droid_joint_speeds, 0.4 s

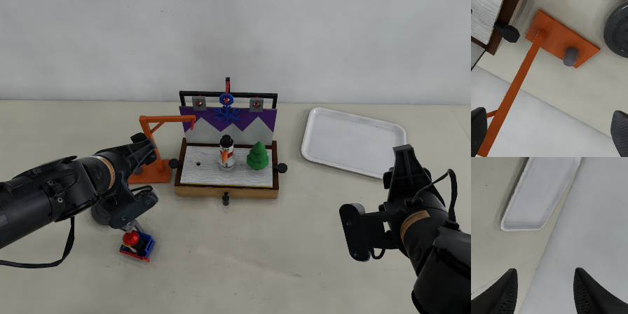R joints 31 69 -40 -65 43 -28, 325 -265 236, 78 -27 -57, 63 32 71, 43. L joints -26 92 -54 50 28 82, 396 206 167, 66 9 -75, -45 84 -29, 98. Camera 91 -20 628, 58 2 -81, 4 -100 0

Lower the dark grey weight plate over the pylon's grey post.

[0.00, 0.00, 0.00, 0.00, 0.00, 0.00, 0.56, 0.15, -0.04, 0.02, -0.52, 0.03, -0.09, 0.00]
